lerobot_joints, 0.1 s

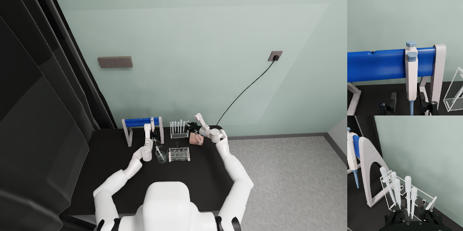R joints 63 37 -58 -59 53 18 29, 692 -145 225, 67 66 -35, 70 -72 0, 23. L joints -49 29 57 -92 -67 22 52, 648 142 216, 94 0 -33, 0 -100 0, 44. Camera -87 -31 1228, 66 0 -75, -2 -100 -1
{"right_j1.pos": 62.8, "right_j2.pos": 36.8, "right_j3.pos": -57.8, "right_j4.pos": -59.5, "right_j5.pos": 53.0, "right_j6.pos": 18.3, "right_j7.pos": 29.3, "right_grip.pos": 32, "left_j1.pos": -48.6, "left_j2.pos": 29.4, "left_j3.pos": 56.9, "left_j4.pos": -92.0, "left_j5.pos": -67.0, "left_j6.pos": 22.4, "left_j7.pos": 51.9, "left_grip.pos": 62}

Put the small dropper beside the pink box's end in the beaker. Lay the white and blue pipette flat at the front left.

{"right_j1.pos": 63.3, "right_j2.pos": 34.4, "right_j3.pos": -58.3, "right_j4.pos": -54.7, "right_j5.pos": 52.2, "right_j6.pos": 15.5, "right_j7.pos": 30.4, "right_grip.pos": 34, "left_j1.pos": -49.6, "left_j2.pos": 25.5, "left_j3.pos": 57.2, "left_j4.pos": -89.1, "left_j5.pos": -66.9, "left_j6.pos": 22.6, "left_j7.pos": 54.9, "left_grip.pos": 64}
